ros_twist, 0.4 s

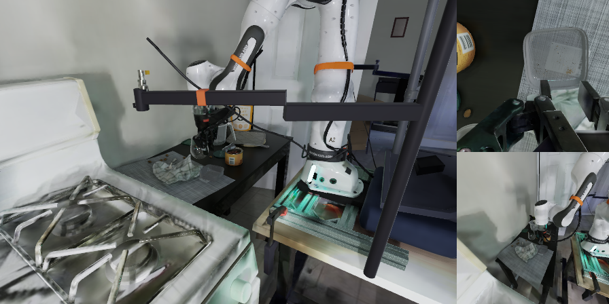R 409 171 124, -2 -11 -99, -4 99 -11, 34. Camera -190 904 539, 51 -75 -41, -83 -56 0

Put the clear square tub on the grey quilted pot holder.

twist: {linear: {x: -0.010, y: 0.036, z: -0.023}, angular: {x: 0.00, y: 0.01, z: 0.12}}
gripper: {position: 0.034}
